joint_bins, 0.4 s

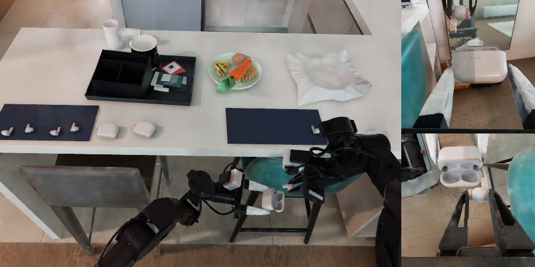R joints 7 125 -111 67 27 -70, 379 -212 65, 10 46 -88, 98 -18 2, 23. L joints -39 167 -101 -79 -57 -15, 369 -156 5, -15 -98 10, -99 15 0, 60. Camera 5 15 751, 61 2 -79, 6 -100 2

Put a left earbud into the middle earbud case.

133 130 133 124 126 127 0 128 128 128 128 128 128 48
